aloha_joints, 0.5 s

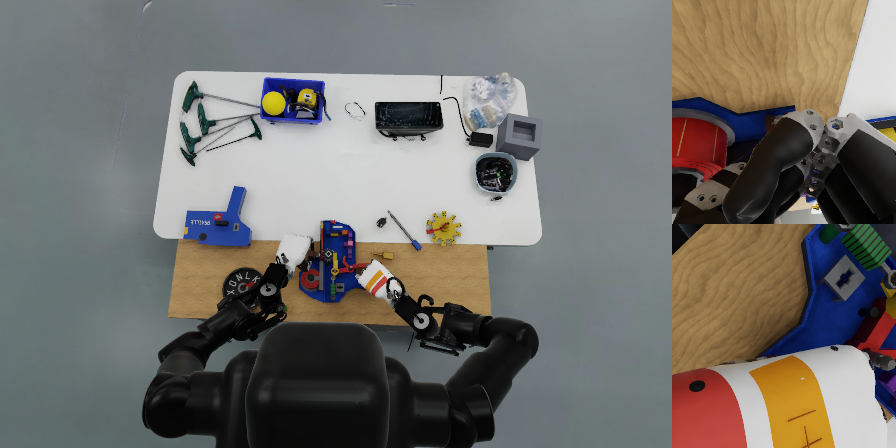R joints 35 -28 -11 83 -135 -23 -26, 297 -110 4, -5 31 -95, 69 70 19, 0, tips -40 137 180, -45 163 201, -46 125 145, -65 132 133, -87 137 128. L joints -15 3 -37 -77 130 -4 34, 373 52 32, 6 -53 -84, 99 -6 11, 21, tips 36 109 196, 39 167 208, 41 119 149, 61 124 139, 84 127 136. Camera 79 -25 1306, 29 1 -96, 4 -100 0
[-0.265, 0.050, -0.640, -1.350, 2.275, -0.069, 0.602, 0.21, 0.036, 0.109, 0.196, 0.039, 0.167, 0.208, 0.041, 0.119, 0.149, 0.061, 0.124, 0.139, 0.084, 0.127, 0.136, 0.619, -0.485, -0.190, 1.451, -2.354, -0.395, -0.457, 0.00, -0.040, 0.137, 0.180, -0.045, 0.163, 0.201, -0.046, 0.125, 0.145, -0.065, 0.132, 0.133, -0.087, 0.137, 0.128]

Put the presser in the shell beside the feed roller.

[-0.269, 0.043, -0.637, -1.342, 2.274, -0.067, 0.600, 0.00, 0.036, 0.109, 0.196, 0.039, 0.166, 0.208, 0.041, 0.119, 0.149, 0.061, 0.124, 0.139, 0.084, 0.127, 0.136, 0.619, -0.482, -0.195, 1.450, -2.351, -0.385, -0.452, 0.00, -0.040, 0.137, 0.180, -0.045, 0.163, 0.201, -0.046, 0.125, 0.145, -0.065, 0.132, 0.133, -0.087, 0.137, 0.128]
